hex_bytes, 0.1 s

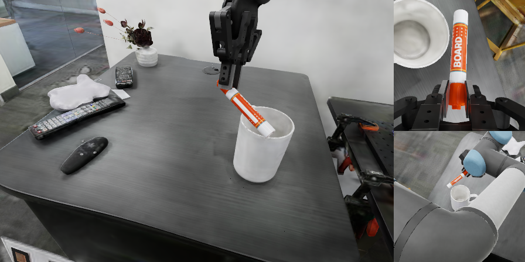R 58 155 326, -10 92 -38, -58 -36 -73, 16. Camera 347, 2 63 77, 100 -4 0

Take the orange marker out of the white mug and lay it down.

73D8338EF83D863A41FFF
